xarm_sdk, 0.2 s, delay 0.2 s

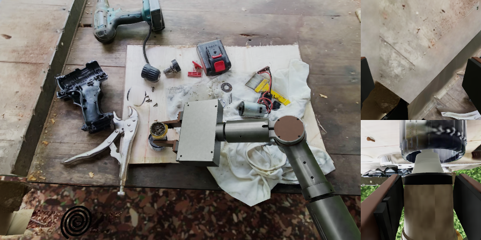R 425 9 63, 16 88 -44, -98 18 0, 38. L 459 443 165, 28 0 -96, 62 -77 18, 72. Camera 226 -21 599, 40 -3 -91, -4 -100 2
right.set_servo_cartesian([425.3, 9.1, 63.4, 179.7, 63.9, -100.4])
right.set_gripper_position(451)
left.set_servo_cartesian([459.1, 443.4, 164.6, 169.3, -12.1, 41.1])
left.set_gripper_position(850)

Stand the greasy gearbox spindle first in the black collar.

right.set_servo_cartesian([424.8, 10.0, 60.2, 180.3, 63.3, -100.0])
right.set_gripper_position(314)
left.set_servo_cartesian([459.0, 443.5, 164.4, 169.3, -12.1, 41.2])
